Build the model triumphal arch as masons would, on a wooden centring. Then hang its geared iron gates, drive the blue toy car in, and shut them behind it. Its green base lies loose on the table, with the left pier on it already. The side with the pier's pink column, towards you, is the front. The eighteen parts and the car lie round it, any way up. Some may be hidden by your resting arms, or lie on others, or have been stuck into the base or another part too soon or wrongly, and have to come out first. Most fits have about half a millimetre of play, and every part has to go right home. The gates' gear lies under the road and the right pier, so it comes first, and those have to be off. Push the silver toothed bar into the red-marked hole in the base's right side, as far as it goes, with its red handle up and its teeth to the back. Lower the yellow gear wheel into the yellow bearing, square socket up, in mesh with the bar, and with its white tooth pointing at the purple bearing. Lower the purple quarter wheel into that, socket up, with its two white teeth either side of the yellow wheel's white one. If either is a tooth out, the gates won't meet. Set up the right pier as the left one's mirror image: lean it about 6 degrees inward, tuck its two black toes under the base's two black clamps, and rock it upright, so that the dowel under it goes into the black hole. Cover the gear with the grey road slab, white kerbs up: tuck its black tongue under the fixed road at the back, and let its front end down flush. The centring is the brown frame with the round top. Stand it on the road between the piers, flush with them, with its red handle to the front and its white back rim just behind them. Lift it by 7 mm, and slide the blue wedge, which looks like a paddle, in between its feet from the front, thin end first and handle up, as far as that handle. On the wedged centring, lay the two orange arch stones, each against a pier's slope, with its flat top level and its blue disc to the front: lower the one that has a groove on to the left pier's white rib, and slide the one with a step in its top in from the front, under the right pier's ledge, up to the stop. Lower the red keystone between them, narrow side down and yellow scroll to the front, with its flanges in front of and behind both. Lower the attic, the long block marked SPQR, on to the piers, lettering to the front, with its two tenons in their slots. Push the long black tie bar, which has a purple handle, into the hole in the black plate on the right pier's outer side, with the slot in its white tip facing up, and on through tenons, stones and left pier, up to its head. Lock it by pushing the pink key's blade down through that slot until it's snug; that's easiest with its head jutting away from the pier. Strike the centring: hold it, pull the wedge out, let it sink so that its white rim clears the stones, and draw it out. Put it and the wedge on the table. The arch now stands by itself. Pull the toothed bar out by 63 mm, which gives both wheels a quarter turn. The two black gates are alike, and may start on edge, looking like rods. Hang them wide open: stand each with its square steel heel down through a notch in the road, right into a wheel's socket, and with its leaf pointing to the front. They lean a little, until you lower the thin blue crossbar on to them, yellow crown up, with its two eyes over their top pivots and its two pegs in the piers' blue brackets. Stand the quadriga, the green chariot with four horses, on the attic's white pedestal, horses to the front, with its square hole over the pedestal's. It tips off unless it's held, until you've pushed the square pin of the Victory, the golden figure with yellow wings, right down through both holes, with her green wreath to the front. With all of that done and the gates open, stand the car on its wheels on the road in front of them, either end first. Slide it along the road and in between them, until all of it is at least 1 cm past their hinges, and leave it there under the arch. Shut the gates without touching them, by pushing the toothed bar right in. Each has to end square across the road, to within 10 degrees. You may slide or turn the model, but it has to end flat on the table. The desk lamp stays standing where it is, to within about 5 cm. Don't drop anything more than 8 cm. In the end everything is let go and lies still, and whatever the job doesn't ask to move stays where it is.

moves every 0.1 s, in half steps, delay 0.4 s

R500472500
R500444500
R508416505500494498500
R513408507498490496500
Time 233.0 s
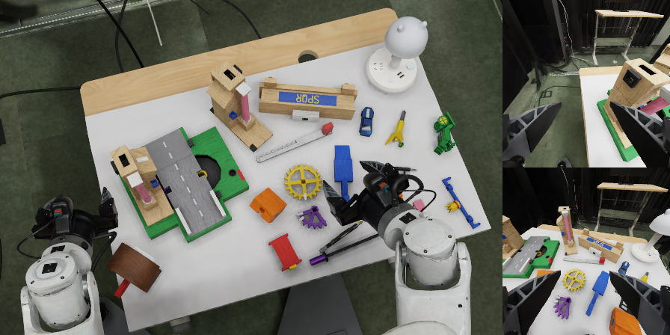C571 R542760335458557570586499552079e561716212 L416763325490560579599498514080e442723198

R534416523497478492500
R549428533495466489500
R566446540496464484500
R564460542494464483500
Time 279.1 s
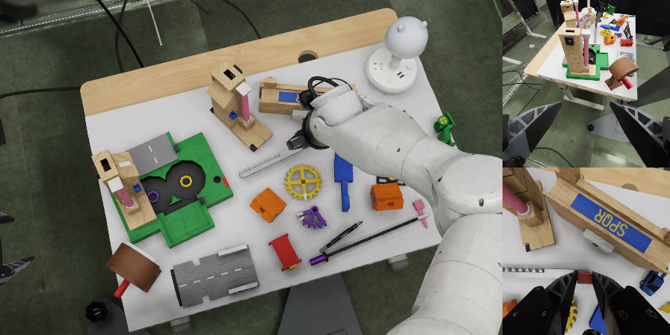C571 R529792365488596524588499548022e572683299 L393754301553578532551500414080e383685207

R494500499
R494500499
R496500500
hold
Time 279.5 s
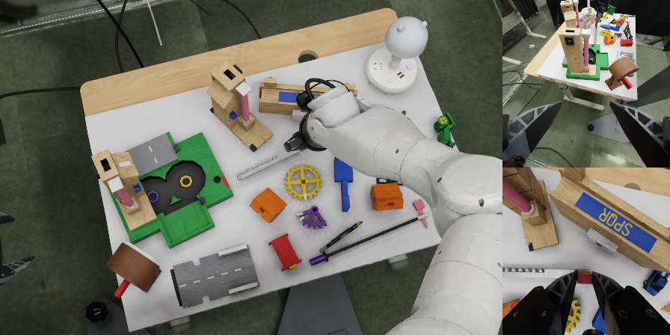C571 R528792364488596524588499548022e572683299 L393754301553578532551500414080e383685207

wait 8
R481500490
R462500480
R447502471498500500490
R445504471
R445504471
R431504461496496504490
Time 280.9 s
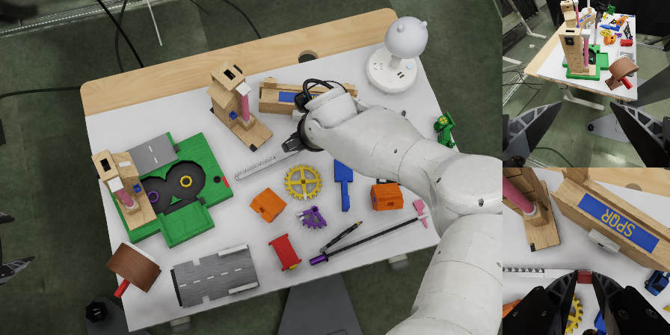C571 R526792363488596524588499548022e572683299 L393754301553578532551500414080e383685207

R429504461495496506490
R441504468495496506490
R456502478
R460500478
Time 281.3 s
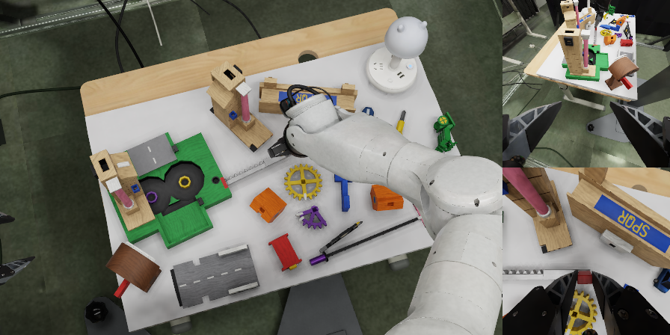C571 R520792361491596525589496546022e570685299 L393754301553578532551500414080e383685207

R456500476
R454500476497498506490
R456500478
R460498482
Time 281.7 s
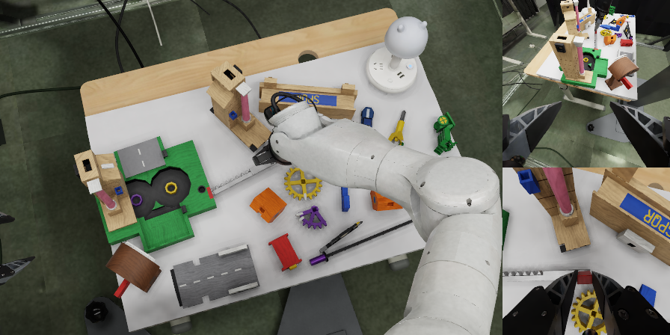C571 R513792357491597524588497547022e567687299 L393754301553578532551500414080e383685207

R459498484
R460498482
R458498482
R460498482
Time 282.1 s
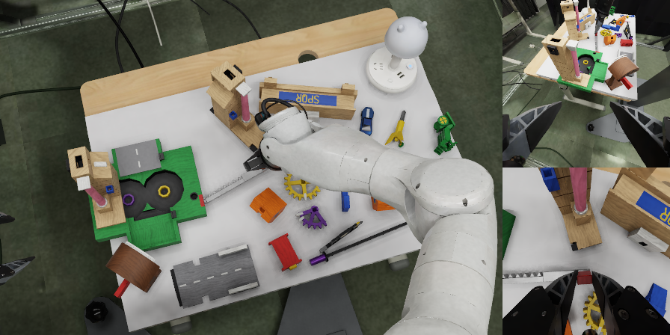C571 R508793354490597523588498547022e566688299 L393754301553578532551500414080e383685207

R463498484
R467498485
R471498487
R477498492
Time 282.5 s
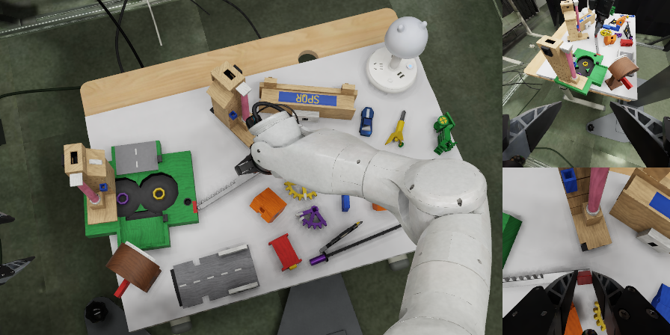C571 R503793352490597523588498548022e564689299 L393754301553578532551500414080e383685207

R477498492
R477498490
R477498490
R477498490
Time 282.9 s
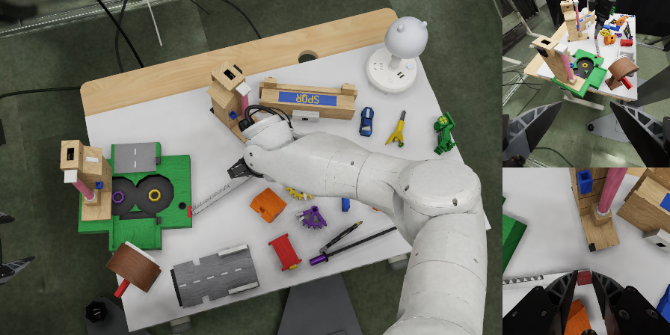C571 R500793350490597523588498548023e562689299 L393754301553578532551500414080e383685207

R481498492
R484498495
R487500493
R488500495
